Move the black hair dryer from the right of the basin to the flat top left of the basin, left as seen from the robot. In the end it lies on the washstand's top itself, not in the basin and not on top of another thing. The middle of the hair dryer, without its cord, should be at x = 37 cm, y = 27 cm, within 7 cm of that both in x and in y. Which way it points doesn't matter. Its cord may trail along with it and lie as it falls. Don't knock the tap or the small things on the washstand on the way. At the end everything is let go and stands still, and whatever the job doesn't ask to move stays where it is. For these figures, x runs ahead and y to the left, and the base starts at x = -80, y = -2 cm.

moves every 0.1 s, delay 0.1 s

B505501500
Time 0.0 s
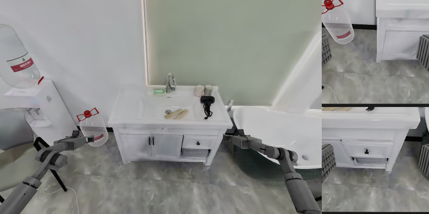C542 R605686396497566575600501503082e611633261 L391685392500566576600499500082e389633256 E500543

L501502498 B510501501
L500502498 B515502502
L500501498 B517503502
L500501498 B518503502
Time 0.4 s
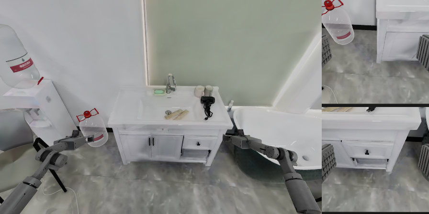C542 R605686396497566575600501502082e611633261 L391685392500566576600499500082e389633255 E500543

L500502498 B518503501
L500501499 B518503502
B518503502
B518503502
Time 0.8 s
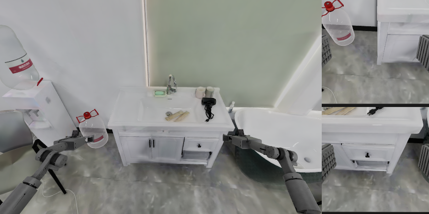C542 R605686396498566575600501502082e611633260 L391685392500566575600499500082e389633255 E500543

B518503502
B518503503
B517503503
B517503503
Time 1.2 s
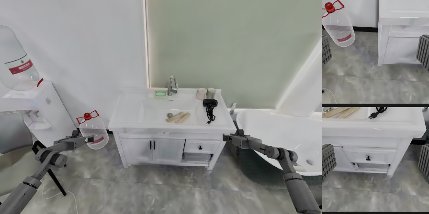C542 R605686396498566575600501502082e611633260 L391685391500566575600499500082e389633255 E500543

B517503502
B518503502
B518503502
B518503502
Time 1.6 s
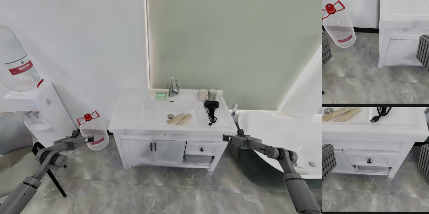C542 R605686396498566575600501502082e611633260 L391685391500566575600499500082e389633255 E500543

B518503503
B518503503
B518503503
B518503502
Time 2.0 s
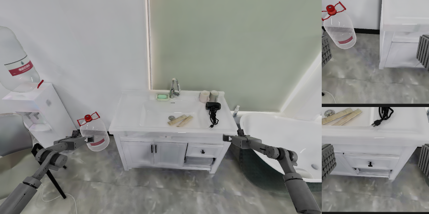C542 R605686396498566575600501502082e611633260 L391685391500566575600499500082e389633255 E500543

B518503502
B518503502
B518503502
B518503502
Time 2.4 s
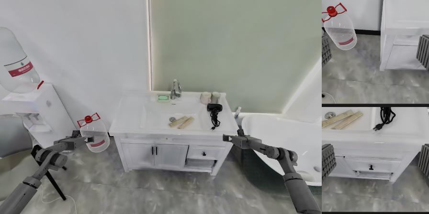C542 R605686396498566575600501502082e611633261 L391685391500566575600499500082e389633255 E500543

B518503503
B518503503
B517503503
B517503502
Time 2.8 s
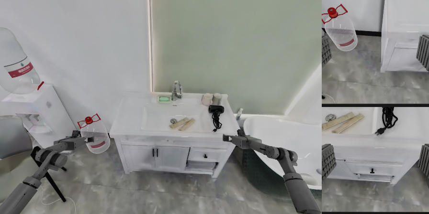C542 R605686396498566575600501502082e611633260 L391685391500566575600499500082e389633255 E500543

B517503502
B518503502
B518503503
B518503503
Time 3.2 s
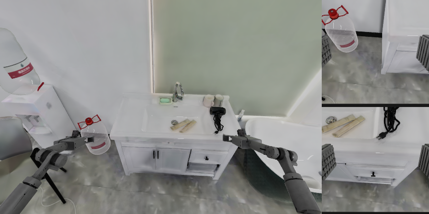C542 R605686396498566575600501502082e611633260 L391685391500566575600499500082e389633255 E500543

B518503502
B518503502
B518503502
B518503503
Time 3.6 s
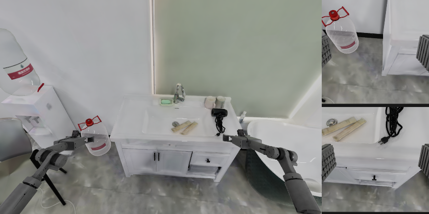C542 R605686396498566575600501502082e611633261 L391685391500566575600499500082e389633255 E500543

B518503503
B518503502
B518503502
B518503502
